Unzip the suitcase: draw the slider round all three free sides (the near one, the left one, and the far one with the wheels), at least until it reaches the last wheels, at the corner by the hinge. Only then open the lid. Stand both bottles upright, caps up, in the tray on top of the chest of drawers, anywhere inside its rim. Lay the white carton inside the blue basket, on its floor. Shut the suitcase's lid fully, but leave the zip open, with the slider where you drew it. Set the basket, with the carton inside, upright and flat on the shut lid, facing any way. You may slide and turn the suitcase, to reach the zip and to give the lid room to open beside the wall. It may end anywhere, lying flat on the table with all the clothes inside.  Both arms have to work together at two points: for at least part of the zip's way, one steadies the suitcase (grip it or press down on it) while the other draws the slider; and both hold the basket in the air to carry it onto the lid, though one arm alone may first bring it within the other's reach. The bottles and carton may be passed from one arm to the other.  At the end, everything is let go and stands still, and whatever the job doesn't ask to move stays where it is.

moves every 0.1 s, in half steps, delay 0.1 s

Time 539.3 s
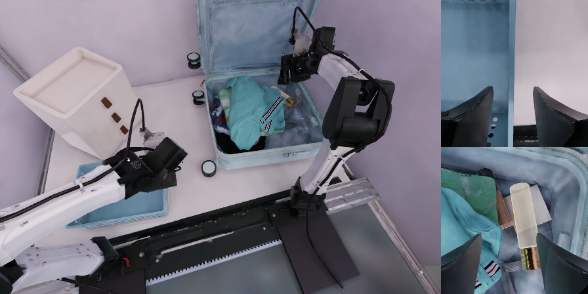C557 R569638420472564572594503535057 L456654320485582555598505519040

R513500506502504494500 L495480496
R513500506502504494500 L495480496
R513500506502504494500 L496480499
R513500506501504496500 L499484502
R513502506501504496500 L499490502
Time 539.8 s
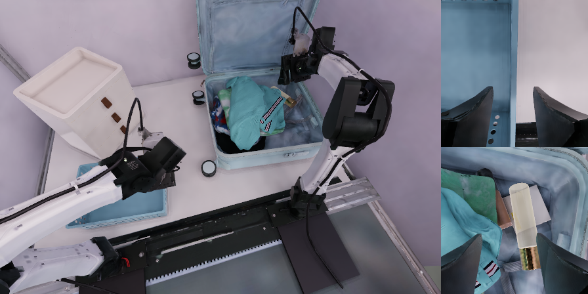C557 R569638420472564572594502535057 L455652319486582556598504519040

R511502505
R509502505
R507502504
R508502502
R508502502
